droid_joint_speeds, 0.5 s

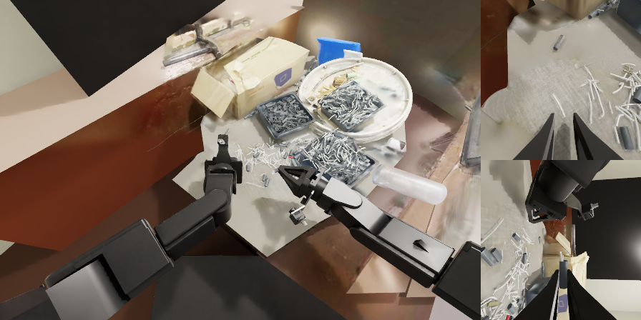R joints -7 35 50 -86 58 -20 -15, 475 -84 105, 58 81 -7, 8 3 100, 8. L joints 14 -12 -55 83 27 49 -28, 547 72 25, 76 -1 -65, -2 -100 0, 20. Torso joints 180. Base. Camera 217 25 602, 50 0 -86, 1 -100 0

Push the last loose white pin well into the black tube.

[0.00, 0.00, 0.00, 0.00, 0.00, 0.00, 0.00, 0.98, 0.01, 0.01, 0.02, -0.03, 0.01, -0.01, 0.01, 0.79, 0.000, 0.000, 0.000, 0.000]
